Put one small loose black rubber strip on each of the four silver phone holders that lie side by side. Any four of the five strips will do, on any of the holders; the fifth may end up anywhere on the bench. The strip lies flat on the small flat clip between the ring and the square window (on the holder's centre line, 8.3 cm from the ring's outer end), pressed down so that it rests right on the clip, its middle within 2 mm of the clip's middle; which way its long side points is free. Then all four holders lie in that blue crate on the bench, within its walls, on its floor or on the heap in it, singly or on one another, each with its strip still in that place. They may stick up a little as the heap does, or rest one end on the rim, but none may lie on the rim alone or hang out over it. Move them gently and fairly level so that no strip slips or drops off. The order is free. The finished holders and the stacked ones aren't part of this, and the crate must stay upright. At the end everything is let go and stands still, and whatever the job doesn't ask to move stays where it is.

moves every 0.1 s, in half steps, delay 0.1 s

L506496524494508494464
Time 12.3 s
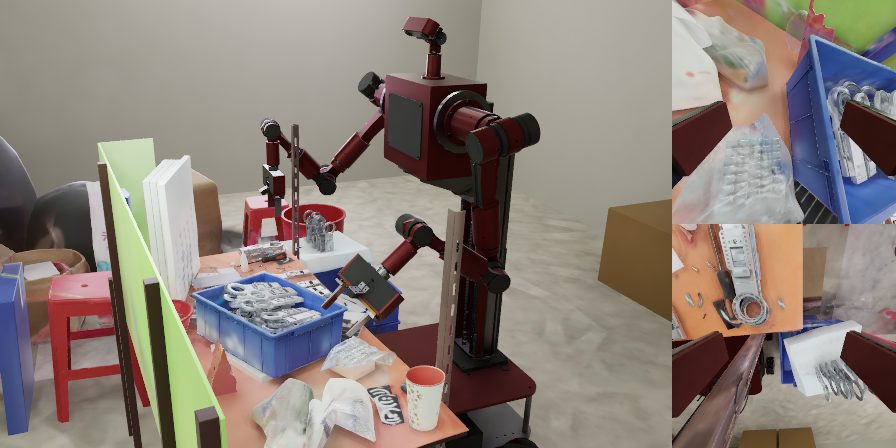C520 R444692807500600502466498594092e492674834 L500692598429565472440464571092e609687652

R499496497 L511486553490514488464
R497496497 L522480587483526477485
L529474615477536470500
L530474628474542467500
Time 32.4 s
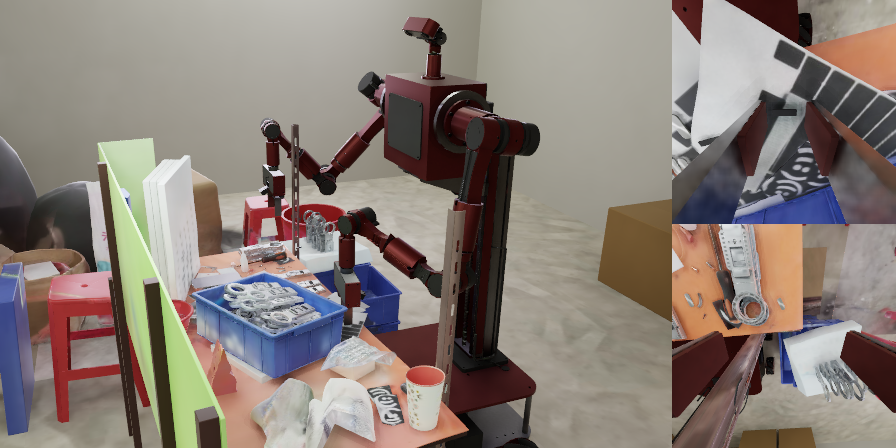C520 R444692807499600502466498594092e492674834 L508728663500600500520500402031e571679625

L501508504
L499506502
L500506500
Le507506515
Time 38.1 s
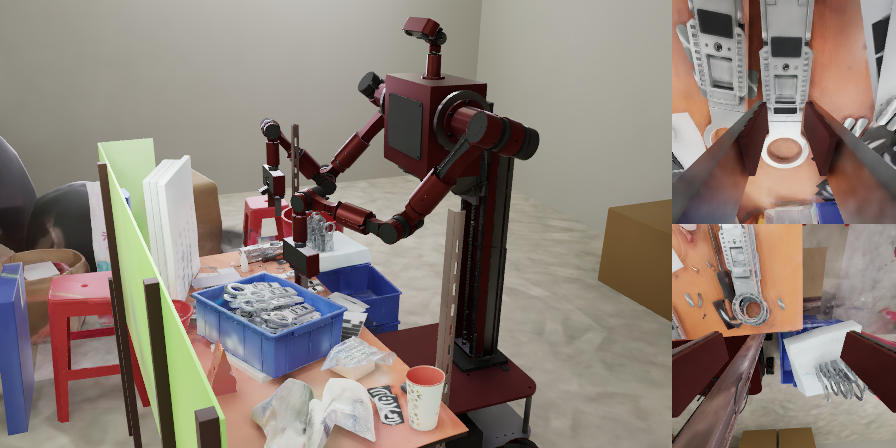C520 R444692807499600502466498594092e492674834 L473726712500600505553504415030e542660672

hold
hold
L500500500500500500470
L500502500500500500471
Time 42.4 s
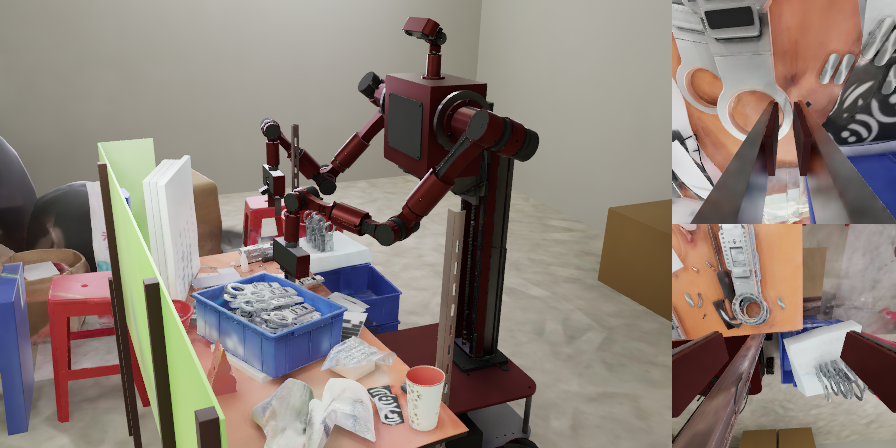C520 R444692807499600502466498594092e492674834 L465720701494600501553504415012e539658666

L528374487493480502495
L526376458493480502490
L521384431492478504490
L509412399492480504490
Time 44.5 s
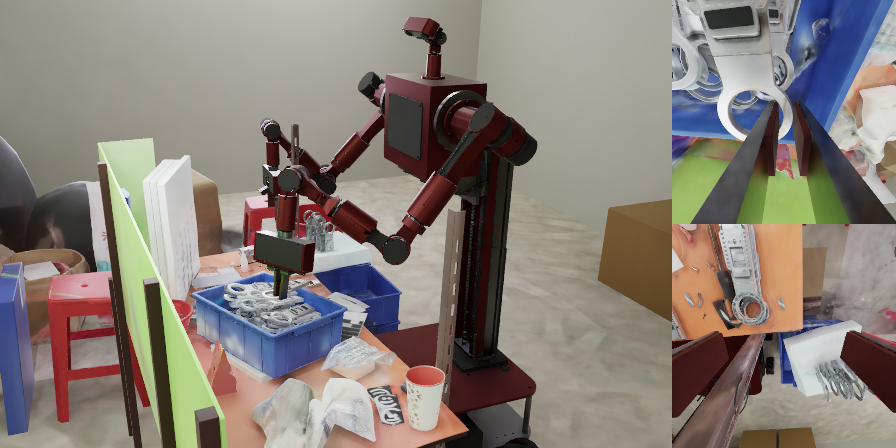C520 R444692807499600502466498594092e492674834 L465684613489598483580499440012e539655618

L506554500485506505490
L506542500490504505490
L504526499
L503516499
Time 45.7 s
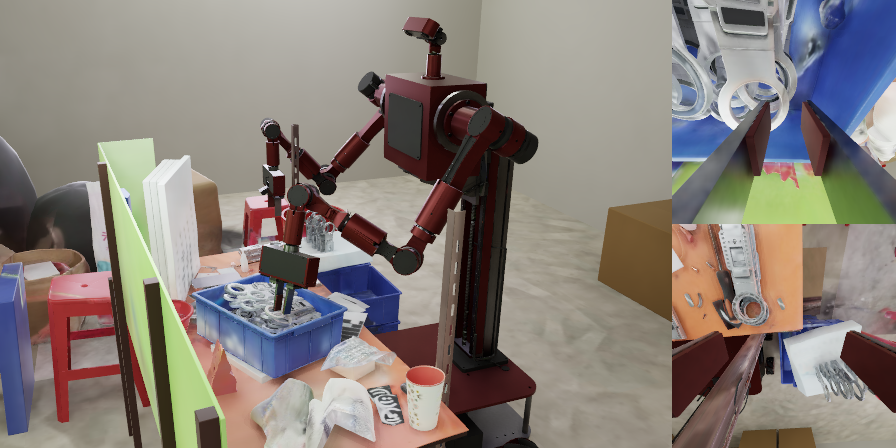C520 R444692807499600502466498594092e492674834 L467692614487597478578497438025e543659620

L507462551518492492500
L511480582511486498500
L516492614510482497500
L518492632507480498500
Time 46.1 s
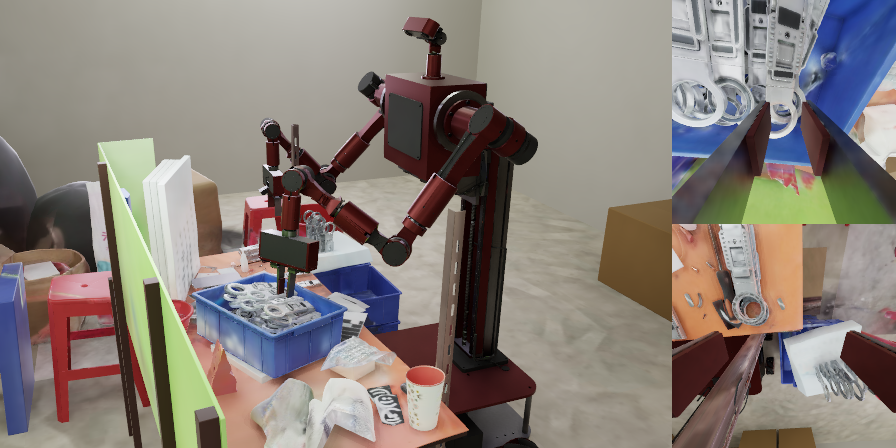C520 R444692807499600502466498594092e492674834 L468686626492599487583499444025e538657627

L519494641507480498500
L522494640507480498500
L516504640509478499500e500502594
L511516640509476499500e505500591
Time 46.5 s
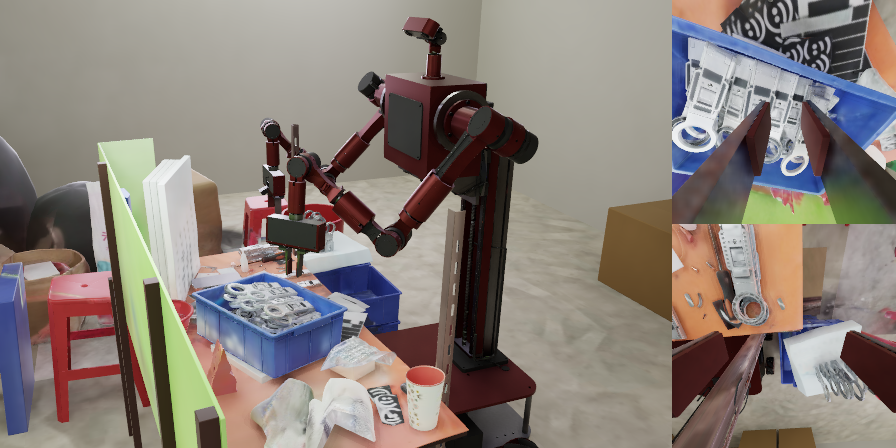C520 R444692807499600502466498594092e492674834 L472685655495599491591501459025e537658648

L503538633508476496500
L494556628508476496500
L480580608508476496500
L471596592508478496500
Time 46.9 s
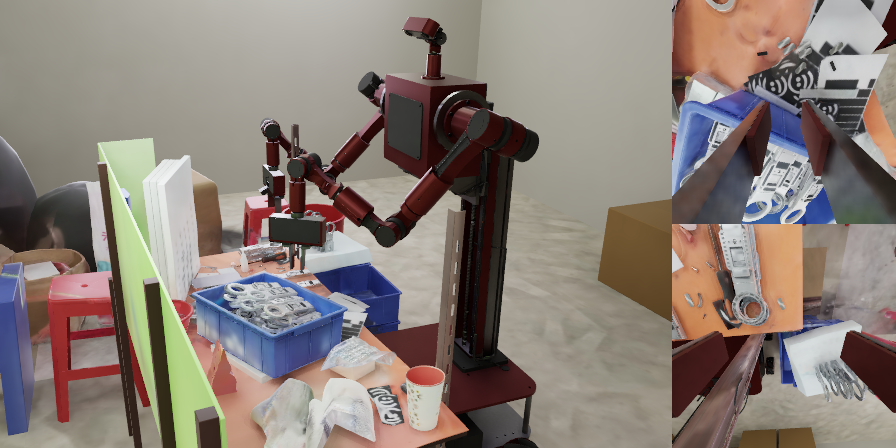C520 R444692807499600502466498594092e492674834 L471697685498600497598501479025e539658666

L468602565505482498500
L469604544503486497500
L479594524503492499500
L490582511502496501500
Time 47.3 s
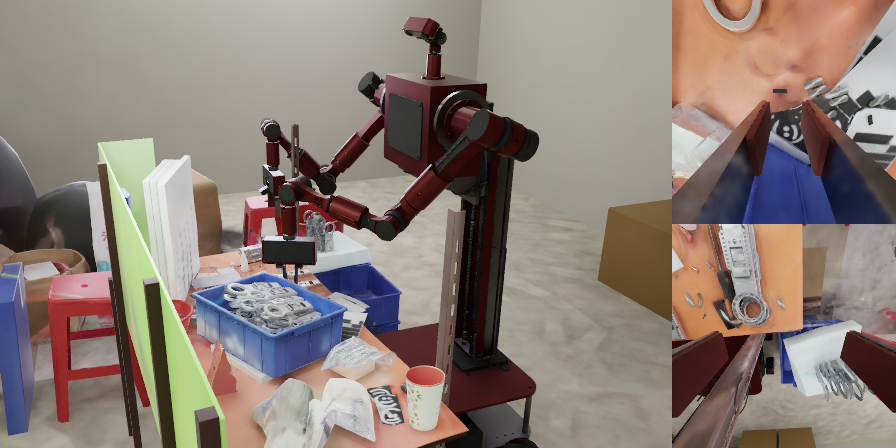C520 R444692807499600502466498594092e492674834 L465719694500600499599499489025e539656672

L497554503
L500526500
L500510500
hold
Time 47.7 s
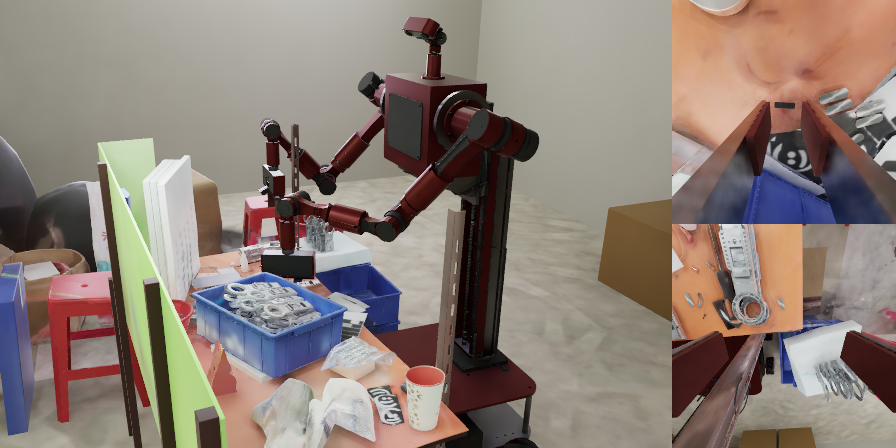C520 R444692807499600502466498594092e492674834 L465726695500600500600500490025e539657671

hold
hold
L498512499501508498507
L499526502501514498507
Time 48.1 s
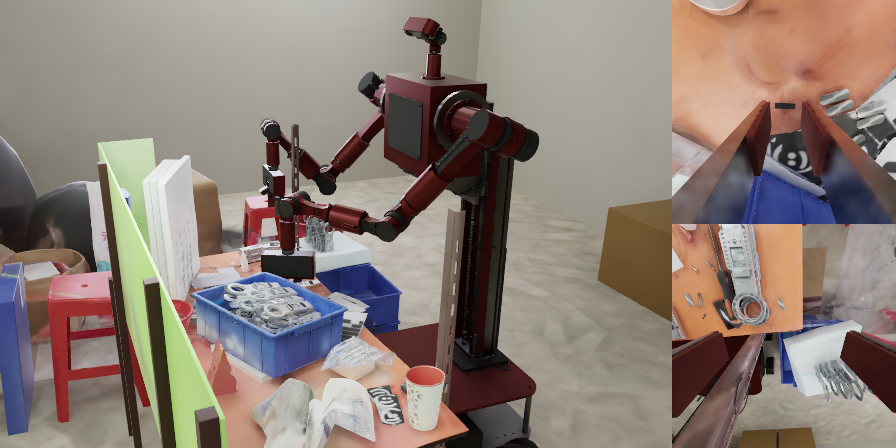C520 R444692807499600502466498594092e492674834 L465727695501600500599499489029e539656671

L499522502500508500500
L500514500
L500510500
L500508500
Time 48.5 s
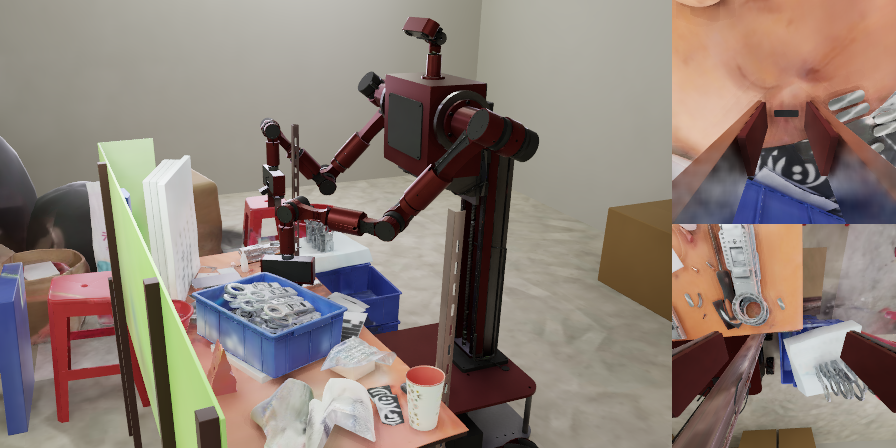C520 R444692807499600502466498594092e492674834 L465731695501600500599499485031e538656671

L500506500
L500506500
hold
hold
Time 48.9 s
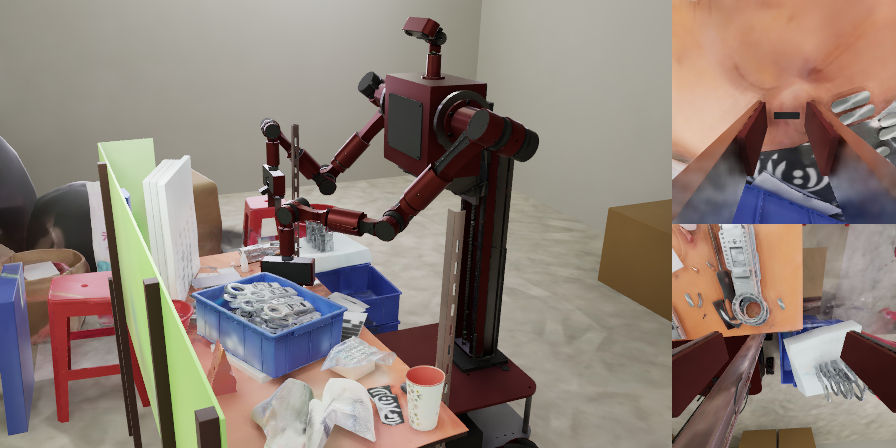C520 R444692807499600502466498594092e492674834 L465731695501600500599499485032e538656670

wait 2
L500500500500500500494
L500500500500500500494
L500500500500502500488
L497500501500502500488
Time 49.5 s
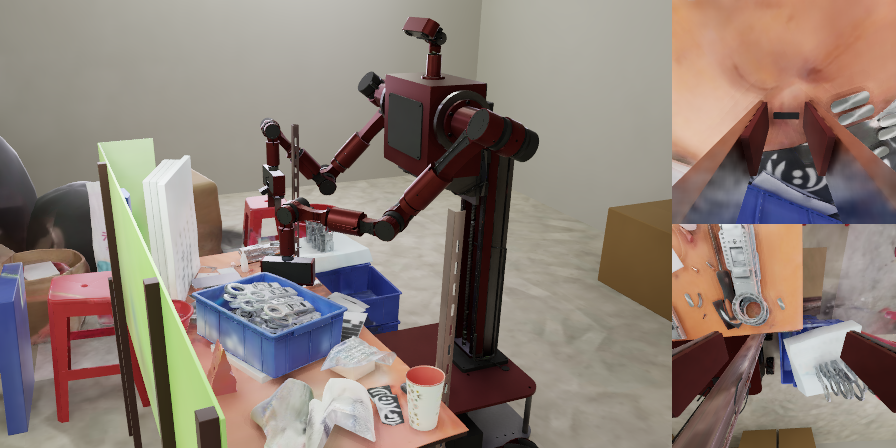C520 R444692807499600502466498594092e492674834 L465731695501600500599499485026e538656670

L500500500500500500488
L500500500500500500489
L500500500500500500490
L500500500500500500494
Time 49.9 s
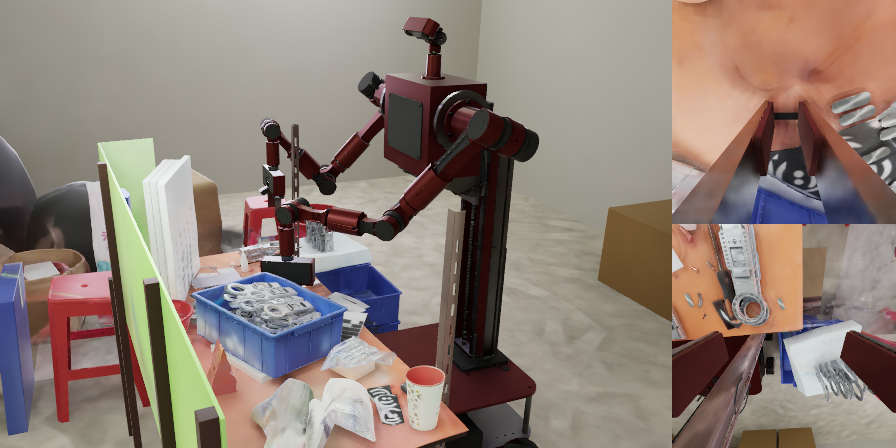C520 R444692807499600502466498594092e492674834 L465731695501600500599499485019e538656670

L500500500500500500494
L500474500500500500494
L500452500500500500504
L502448518500516500500
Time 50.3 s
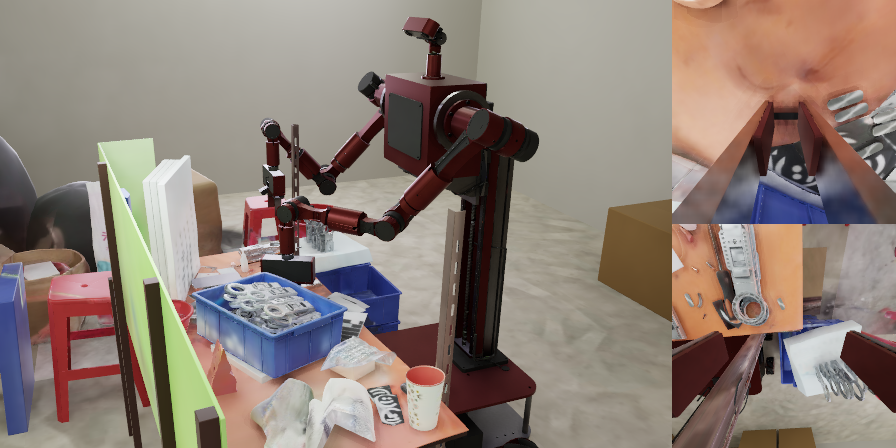C520 R444692807499600502466498594092e492674834 L465727695501600500599499485020e538656671

L505452534500532500500
L507470562502558501500
L513488583502580501500
L515492595501588503500
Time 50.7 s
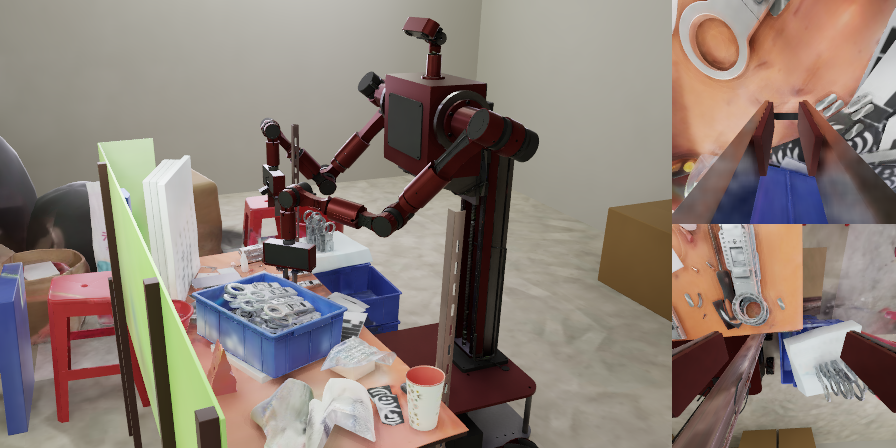C520 R444692807499600502466498594092e492674834 L466721706501600500584499446020e537653674

L515492599503592503500
L511494581502574501500
L508494560502554501500
L504502531502528501500
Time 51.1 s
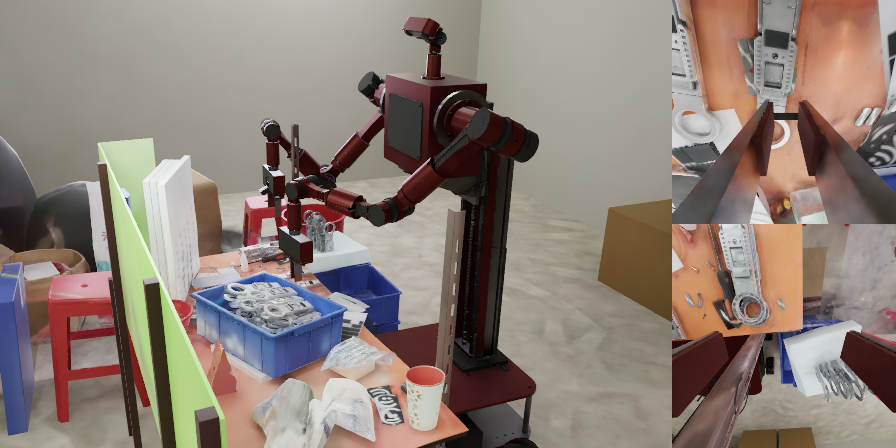C520 R444692807499600502466498594092e492674834 L469720723501600502542501409020e535649679

L501512509500506500500
L500508500
hold
hold
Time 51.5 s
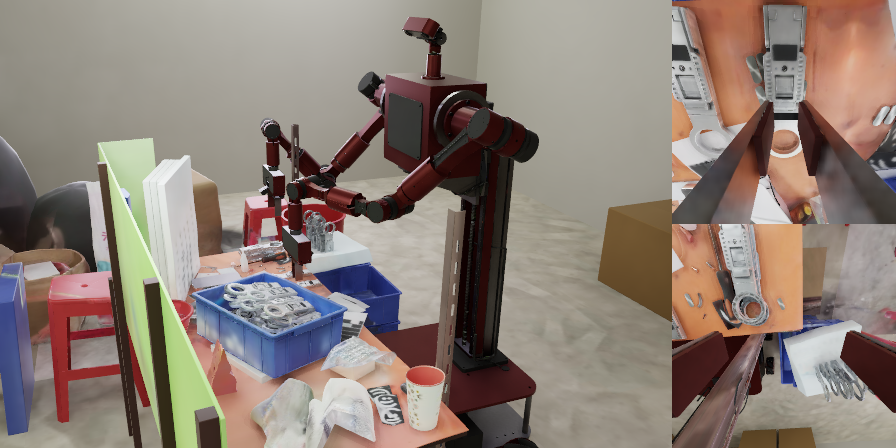C520 R444692807499600502466498594092e492674834 L469721725501600502539501408020e534647680

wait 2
L499504502
L499508502500502500500
L500518500
L500524500
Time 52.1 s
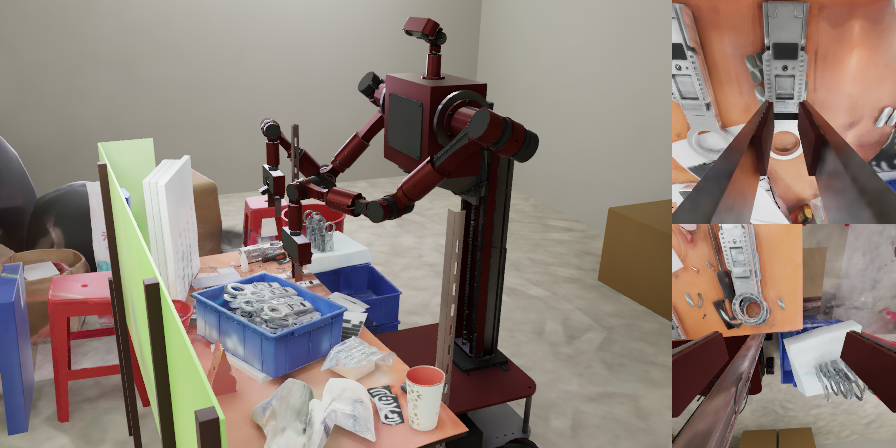C520 R444692807499600502466498594092e492674834 L469723725501600502539501408020e534647680

L500520500
L500516500
L499512502
L499510502
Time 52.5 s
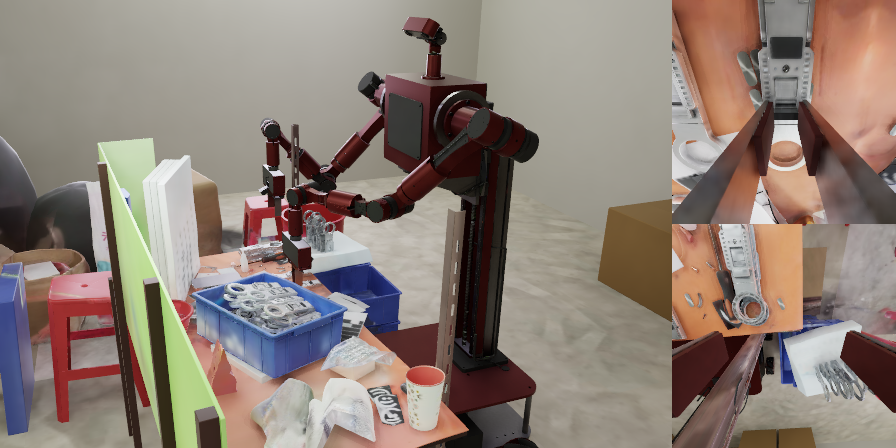C520 R444692807499600502466498594092e492674834 L469727725501600502539501408020e534647681

L500506500e507502509
L500504500e507504509
L501504503
hold
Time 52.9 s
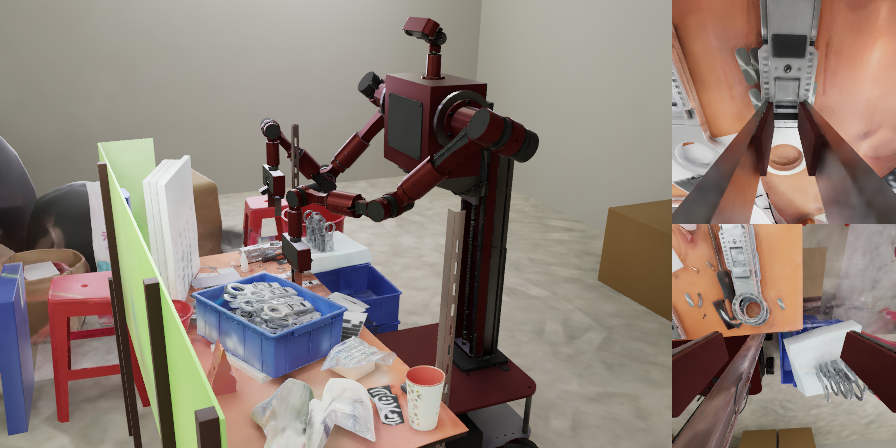C520 R444692807499600502466498594092e492674834 L469728725500600502539501408020e535647682

hold
hold
hold
L500498500500500500514
L500498500500500500510
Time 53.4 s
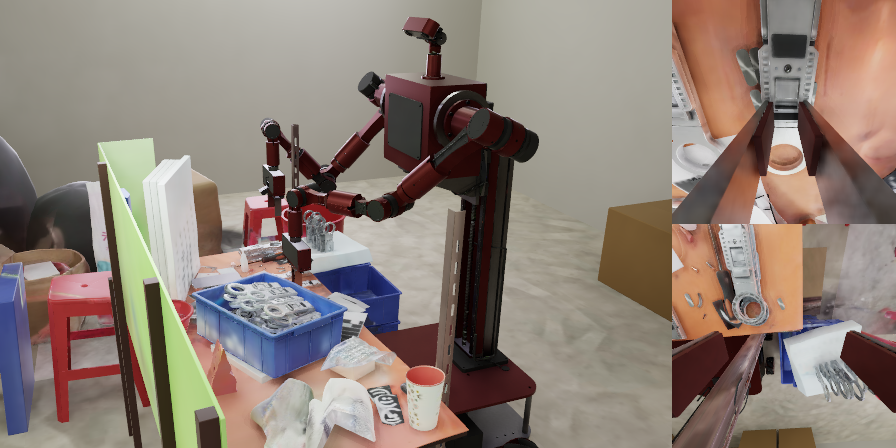C520 R444692807499600502466498594092e492674834 L469728725500600502539502408027e535647682

L501486498
L501474498
L500482500
L500494500
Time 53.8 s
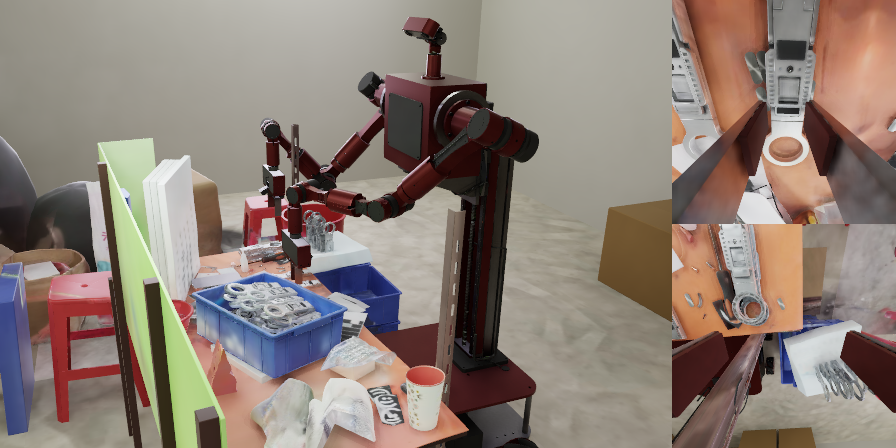C520 R444692807499600502466498594092e492674834 L469725726500600502539502408030e535647682

hold
hold
L500504500500500500471
L500508500500500500471
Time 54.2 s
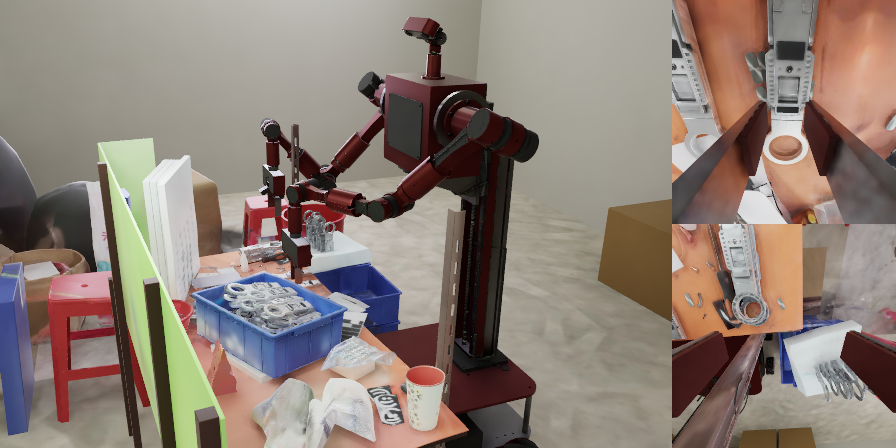C520 R444692807499600502466498594092e492674834 L469724725500600502539502408019e535647682

L500512500500500500493
L500514500
L500512500
L500510500
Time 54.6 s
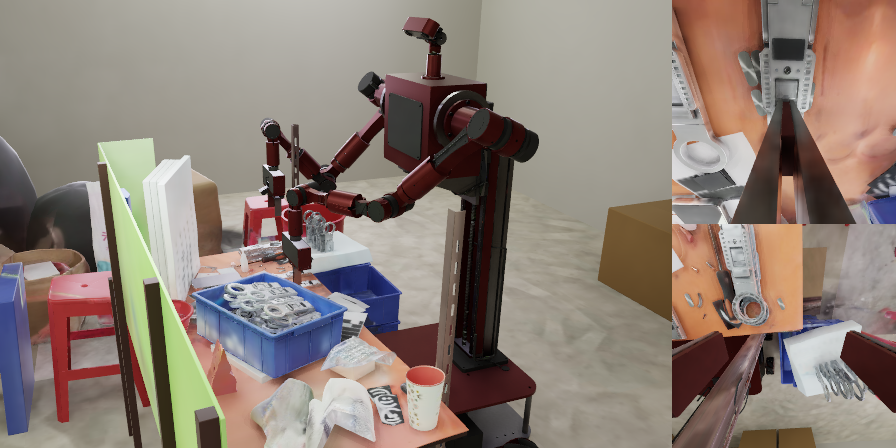C520 R444692807499600502466498594092e492674834 L469727725501600502539502408000e535647682

L500506500
L500504500
L499504502
hold
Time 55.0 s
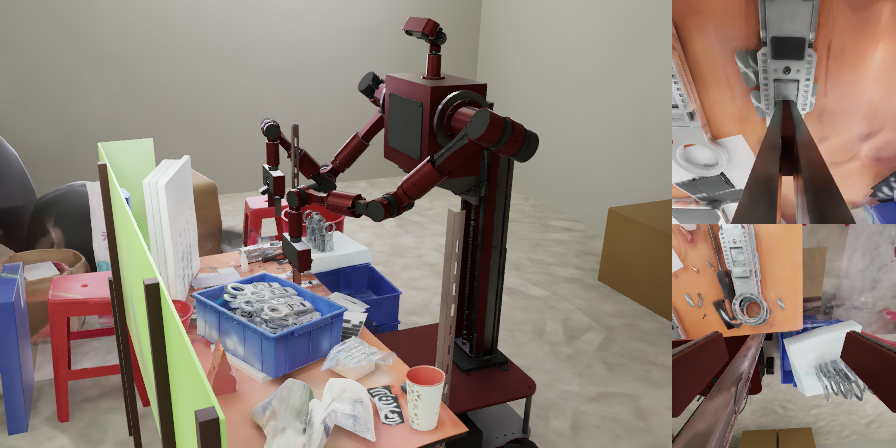C520 R444692807499600502466498594092e492674834 L469728726500600502539502408000e535647682

L500488500
L502476501
L501484498
L500496500
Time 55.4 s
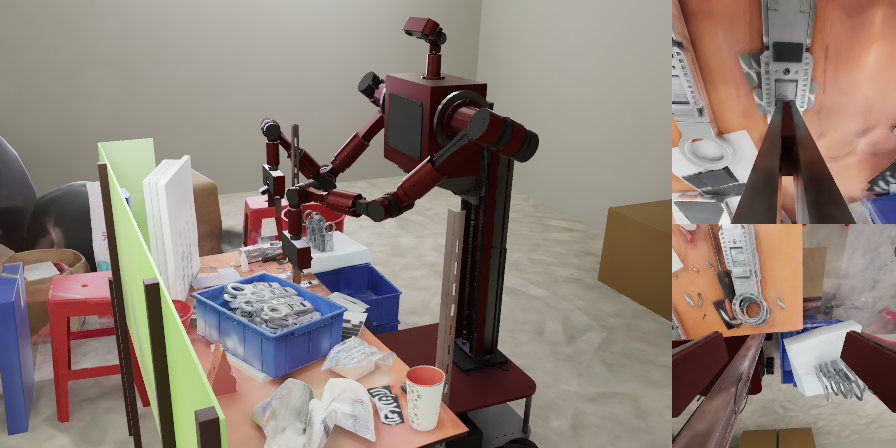C520 R444692807499600502466498594092e492674834 L469726726500600502539502408000e535647682

hold
hold
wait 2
L508504503504502501540
L514506507506504502540
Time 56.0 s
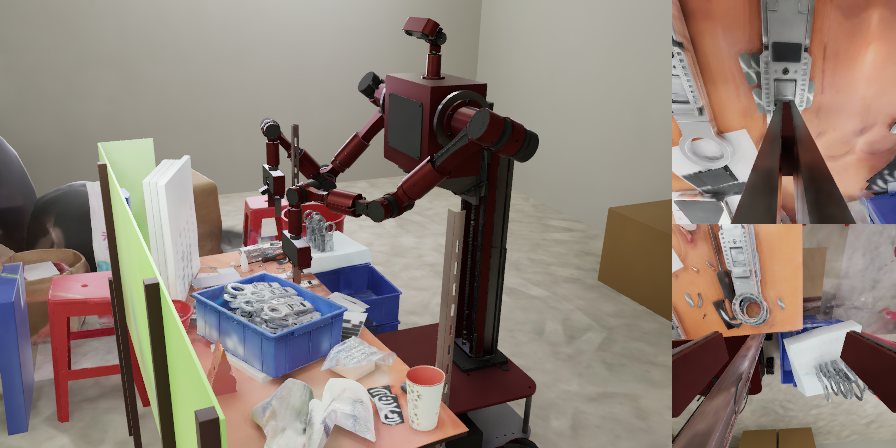C520 R444692807499600502466498594092e492674834 L469725726500600504538504408019e536648681

L519510507506506500534
L518510509506506500513
L511514504
L504518501
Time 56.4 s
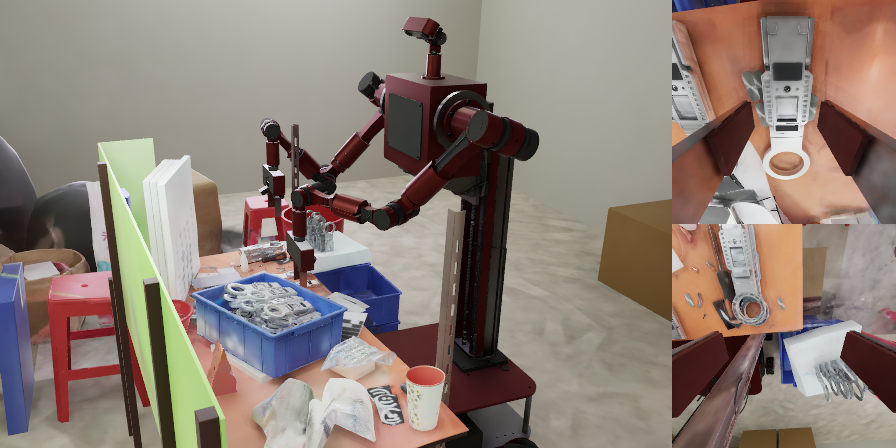C520 R444692807499600502466498594092e492674834 L472727727499600507535507407053e539653680

L500514500
L500510500
L500504500
hold
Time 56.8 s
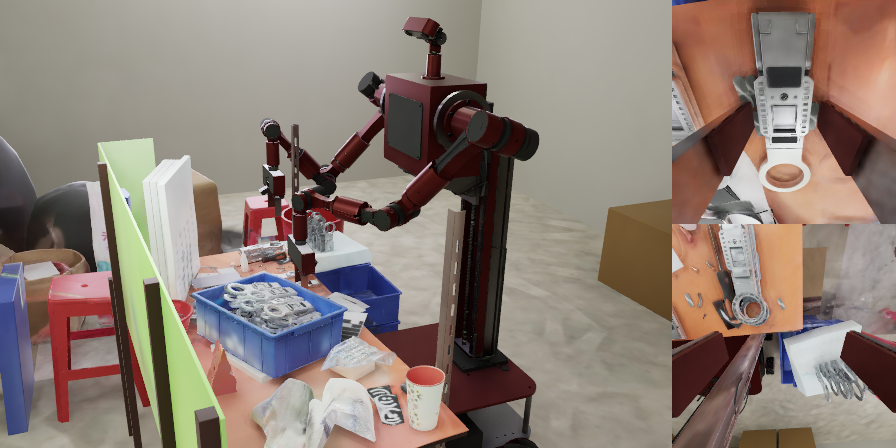C520 R444692807499600502466498594092e492674834 L472730727500600507535506407053e539653680

hold
hold
L499500502500500500491
L499500504500500500491
L499500502500500500483
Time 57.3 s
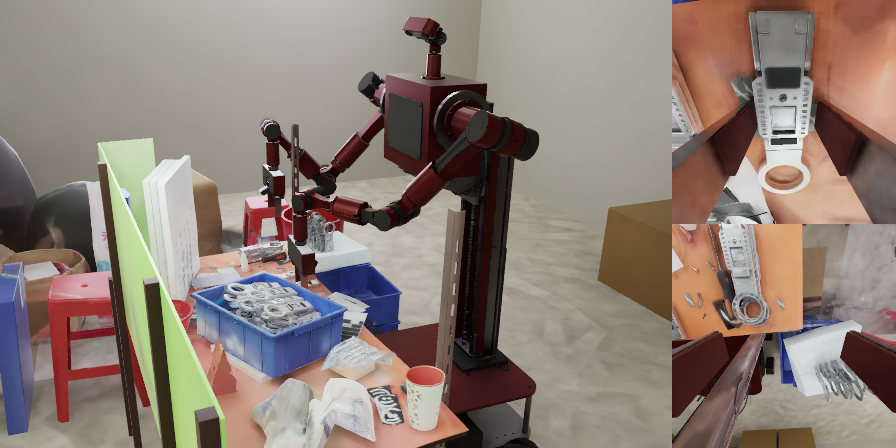C520 R444692807499600502466498594092e492674834 L473730727500600506535506407046e539653680

L499500502502500501483
L500476500500500500487
L500450500500500500491
L508430501498494499491
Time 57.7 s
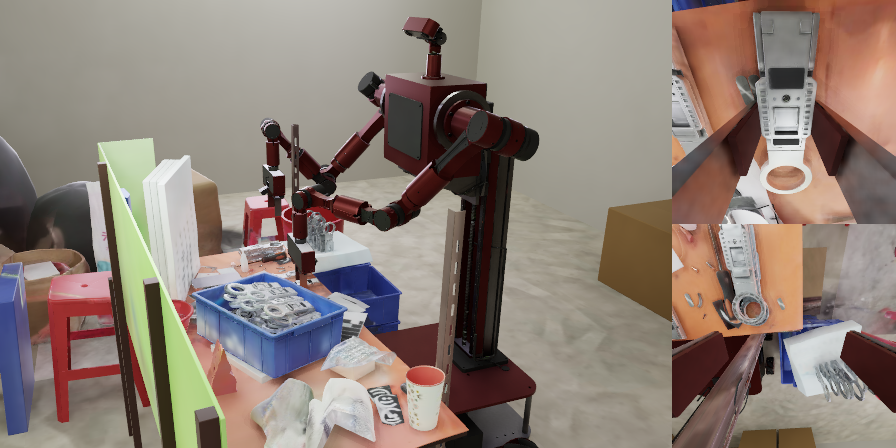C520 R444692807499600502466498594092e492674834 L472725727500600507535507407038e539653681

L518416502496488501491
L524394492493480502490
L529378479492476504490
L523384449492476504490e510502512
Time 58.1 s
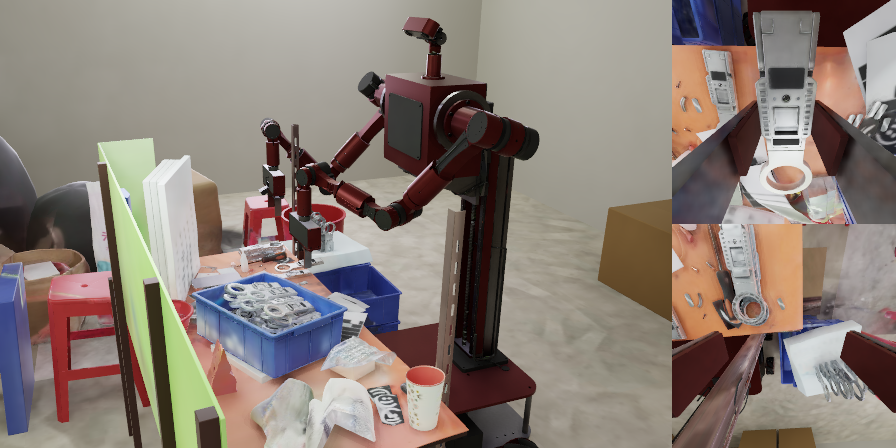C520 R444692807499600502466498594092e492674834 L477703725498600502547503412038e540654682

L516396421492476504490e502502501
L503424393492478504490
L493452376495482502490
L487478364495486502490
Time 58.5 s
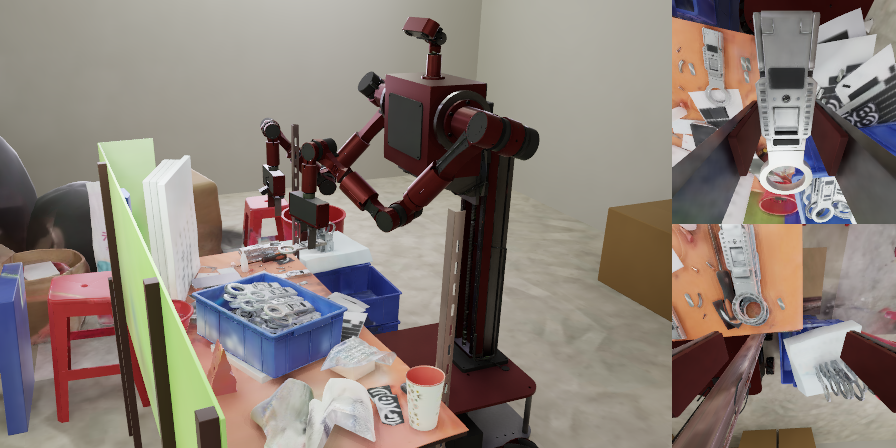C520 R444692807499600502466498594092e492674834 L478687708496600497559500419038e541654680

L482492362495490502490
L480498361497490503490
L478498360497490503490
L478500360497490501490e487506400
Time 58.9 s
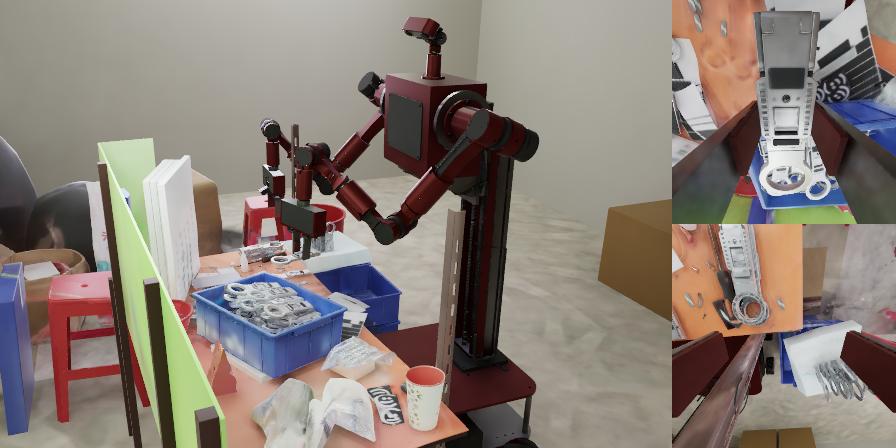C520 R444692807499600502466498594092e492674834 L474685675494600493566499425038e538658661

L479500358497490501490e489500396
L480498361497492503490
L482498368497492503490
L485500401497492501490
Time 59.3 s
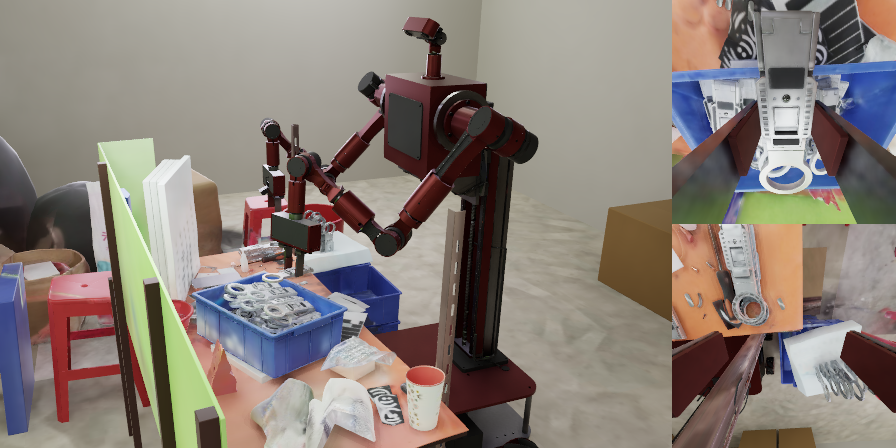C520 R444692807499600502466498594092e492674834 L470685647494599491571498429038e536658644

L489500430
L494500468
L499498491
hold
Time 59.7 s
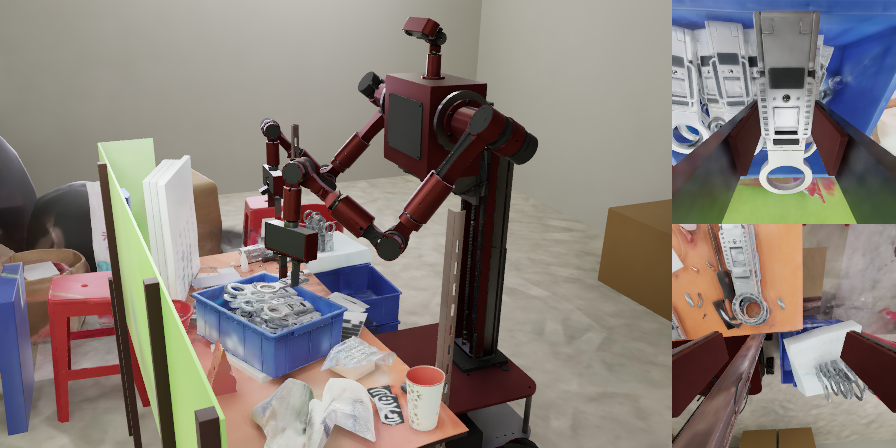C520 R444692807499600502466498594092e492674834 L469685638494599490572497431038e537658636

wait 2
L500526500493498508490
L502552501484498515490
L505556504485500512490
L504544501490500509490
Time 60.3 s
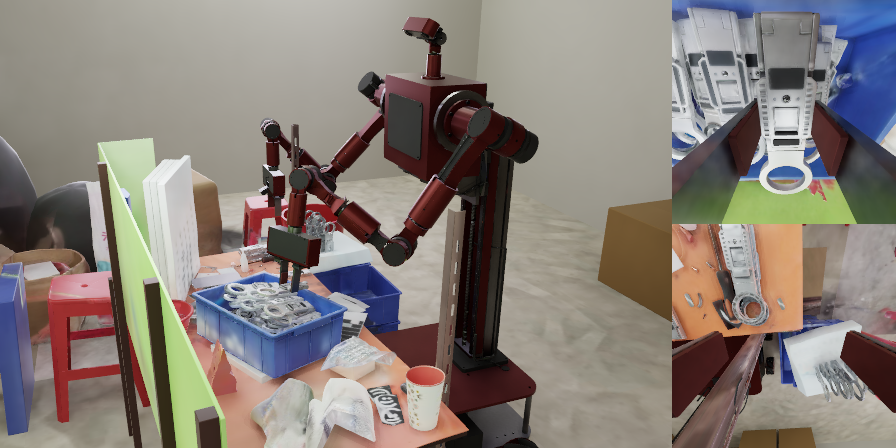C520 R444692807499600502466498594092e492674834 L469693639487598482572497431038e542662637

L501528498496500505490
L503518499
L500506500
hold
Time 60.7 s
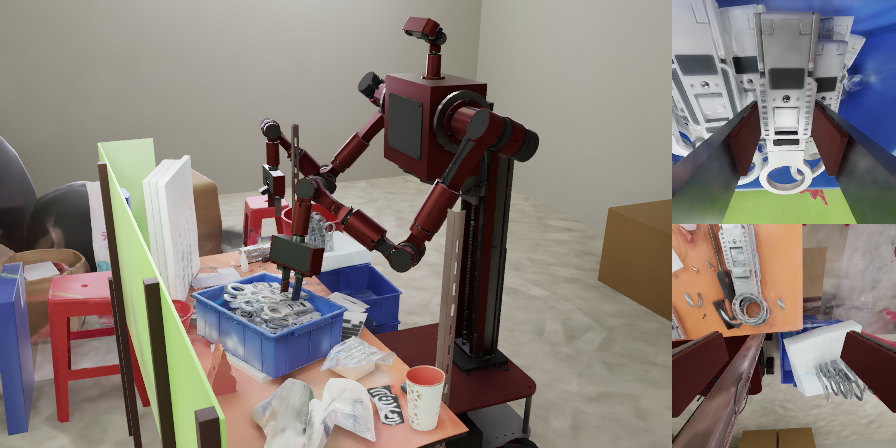C520 R444692807499600502466498594092e492674834 L469696638484597481572498431038e545666636

hold
hold
L500494500500500500514
L501490503500500500511
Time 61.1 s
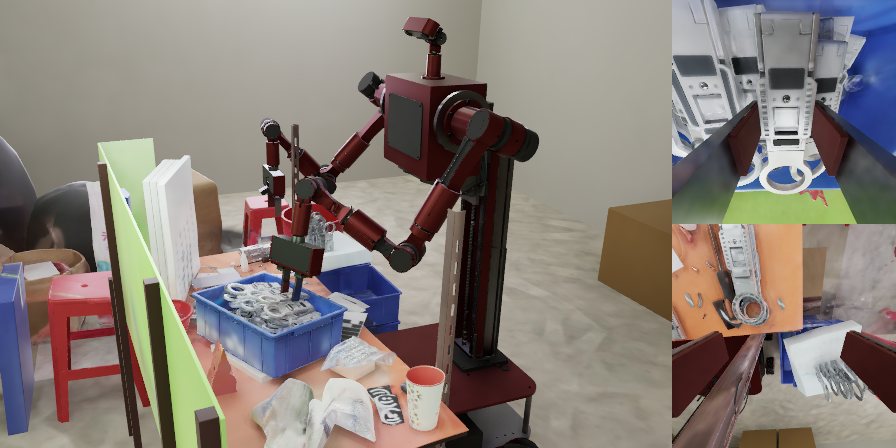C520 R444692807499600502466498594092e492674834 L469696638484597481572498431041e545665637

L504466508506500496500
L503444510512502490500
L500450547512510491500
L501466585510518497500
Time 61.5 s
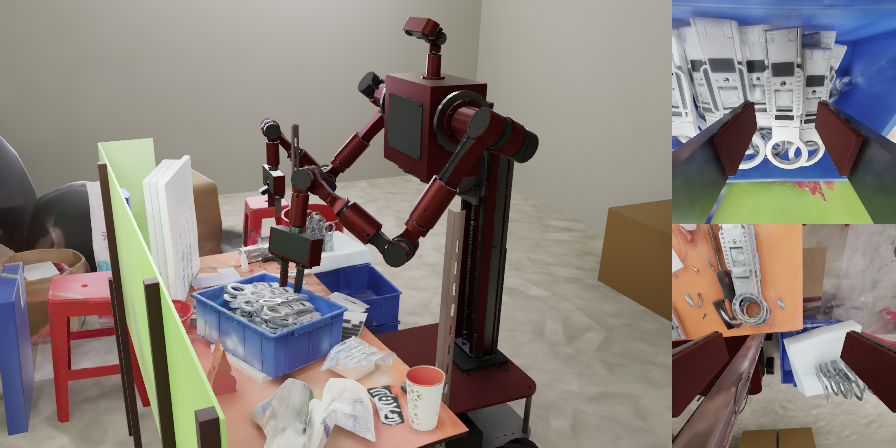C520 R444692807499600502466498594092e492674834 L470689641488598486572498430049e541662639

L504482618508526501500
L506490632505530504500
L507492639502532505500
L507492639502532505500e495494549
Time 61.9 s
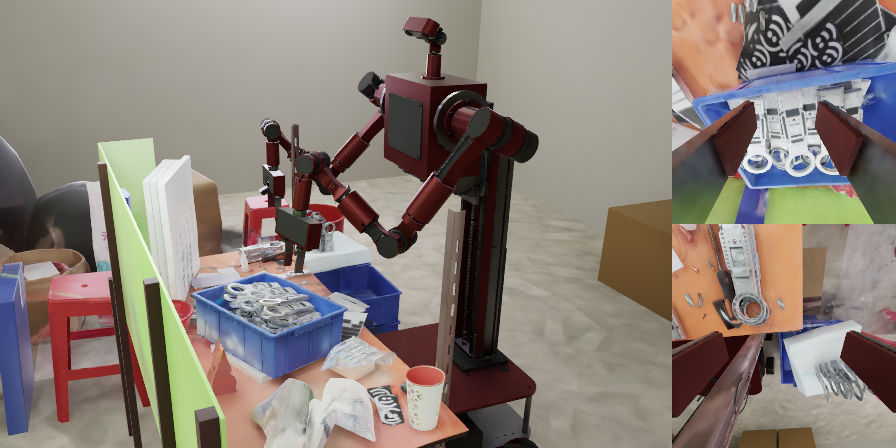C520 R444692807499600502466498594092e492674834 L471685669485599493554503416049e538660651

L504494637504532506500e494490547
L504494637504532506500
L489514632502534507500
L473532628501536509500
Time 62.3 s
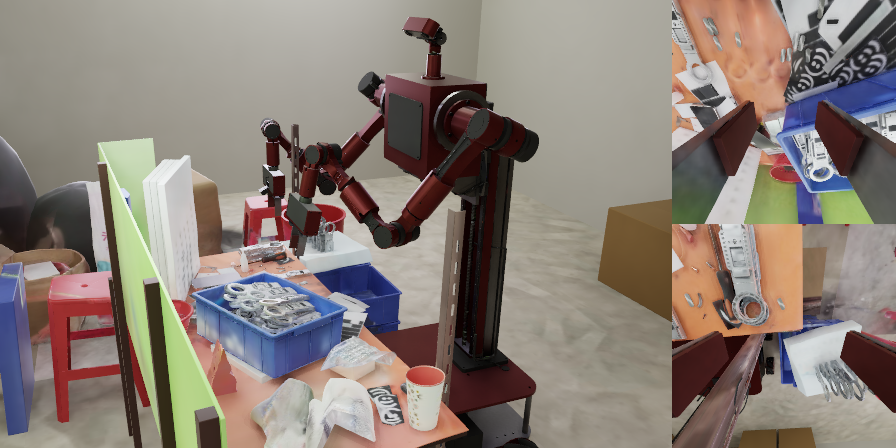C520 R444692807499600502466498594092e492674834 L470684694480598499536506407049e537658660

L456556612501536509500
L441570598501536509500
L438576590500536511500e497484544
L438574590500536513500e499478557
